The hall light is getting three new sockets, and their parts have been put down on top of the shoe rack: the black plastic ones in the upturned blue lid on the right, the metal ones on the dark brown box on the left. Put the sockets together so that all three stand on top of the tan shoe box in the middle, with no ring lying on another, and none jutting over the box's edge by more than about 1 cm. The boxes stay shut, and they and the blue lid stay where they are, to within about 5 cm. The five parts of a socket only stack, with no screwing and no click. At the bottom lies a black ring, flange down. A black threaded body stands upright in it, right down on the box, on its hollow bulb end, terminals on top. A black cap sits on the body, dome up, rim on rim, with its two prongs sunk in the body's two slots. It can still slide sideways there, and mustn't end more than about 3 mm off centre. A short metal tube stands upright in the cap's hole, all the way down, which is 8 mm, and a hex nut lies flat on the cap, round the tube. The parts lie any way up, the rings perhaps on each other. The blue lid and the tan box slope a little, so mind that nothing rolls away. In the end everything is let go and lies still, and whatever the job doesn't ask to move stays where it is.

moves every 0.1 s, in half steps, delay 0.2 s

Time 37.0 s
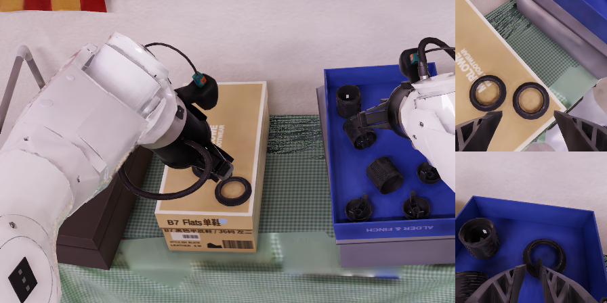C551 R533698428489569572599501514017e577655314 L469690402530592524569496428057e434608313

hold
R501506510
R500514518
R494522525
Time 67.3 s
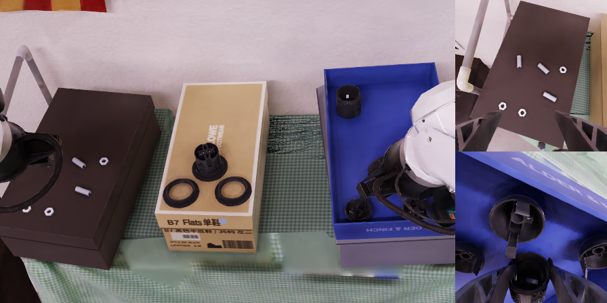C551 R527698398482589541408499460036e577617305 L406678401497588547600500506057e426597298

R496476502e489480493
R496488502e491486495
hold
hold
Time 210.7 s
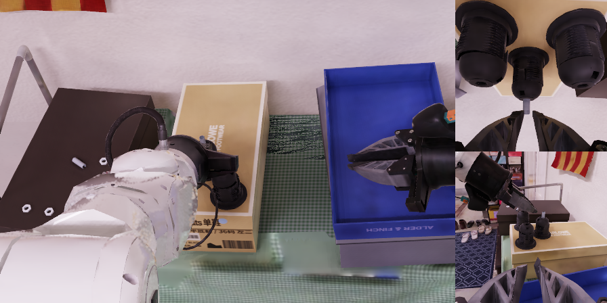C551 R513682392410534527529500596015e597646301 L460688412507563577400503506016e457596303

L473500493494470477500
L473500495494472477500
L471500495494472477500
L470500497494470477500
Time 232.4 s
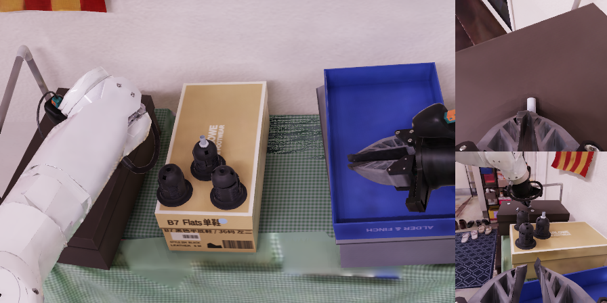C551 R513682392410534527529500596015e597646301 L411707423457582538565499576007e421643324

L500492498
L500484498
L500476502
L500470504
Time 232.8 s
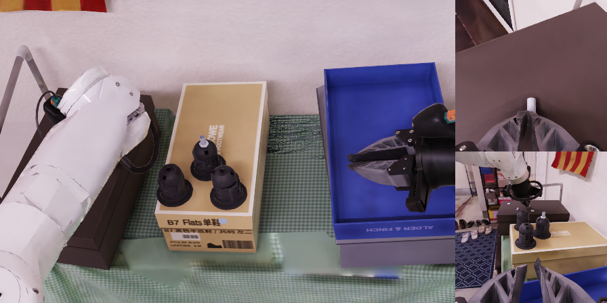C551 R513682392410534527529500596015e597646301 L411707422456582536565501576007e421643324

L502468504
L502478504
L502488504
L502492504
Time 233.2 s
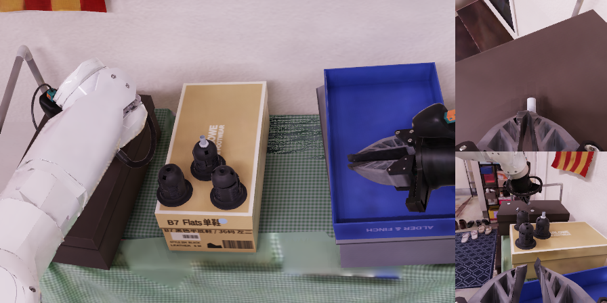C551 R513682392410534527529500596015e597646301 L411703423456582536565501576007e421641323

L502492504
L502492504
L504494502
L502496502
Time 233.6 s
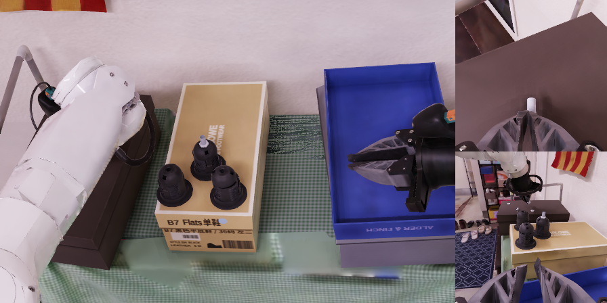C551 R513682392410534527529500596015e597646301 L411702423456582537565501576007e421641323

hold
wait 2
L504494498498508504494
L508488497497518506494
L510482495495528509494
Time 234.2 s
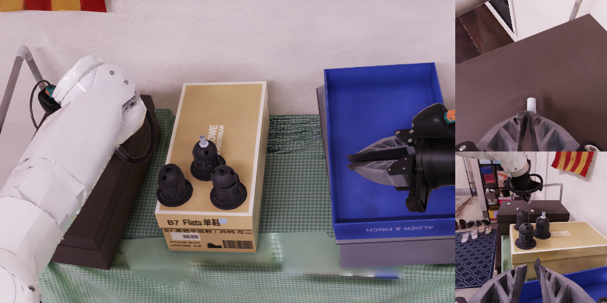C551 R513682392410534527529500596015e597646301 L411701423456582537567501575007e420640323

L505478493493532513494
L507480493493534515494
L509482493493534515494
L509486491493534515494
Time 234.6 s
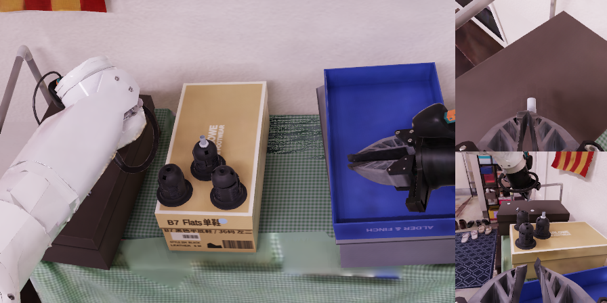C551 R513682392410534527529500596015e597646301 L414697422459580544581511557007e416637320

L509488491495534515494
L509490491495532515494
L509492491494532517494
L509492491494532517494
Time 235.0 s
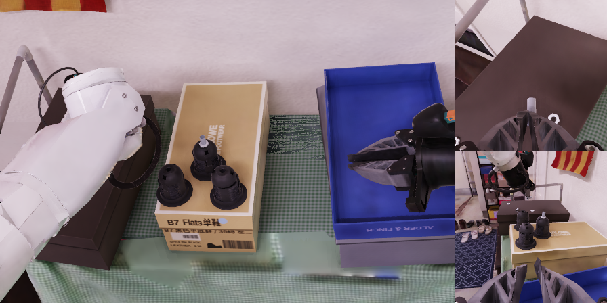C551 R513682392410534527529500596015e597646301 L417695421462577551591523534007e412634317

L509492491494532517494
L509490491494532517494
L511492491494532517494
L509494491496532519494
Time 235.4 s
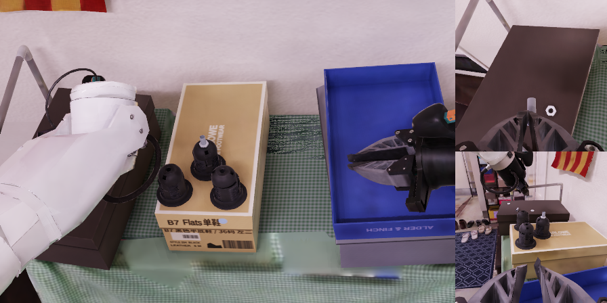C551 R513682392410534527529500596015e597646301 L420692419465575556593536510007e409632314

L509496491496532521494
L511496491496530521494e494474484
L511496491498528520494e501466486
L511490493498530524494
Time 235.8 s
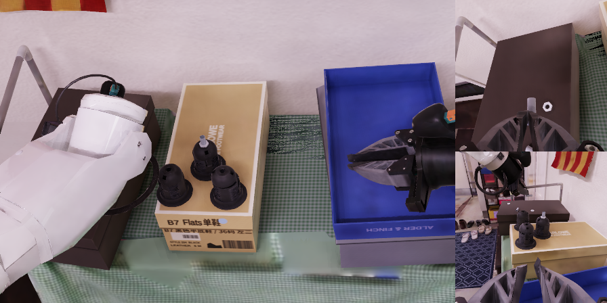C551 R513682392410534527529500596015e597646301 L422692418468572562586549487007e406630311

L513492493498532524494
L513496491496530522494
L509498489496528522494e507464485
L511496491498530522494e512456485
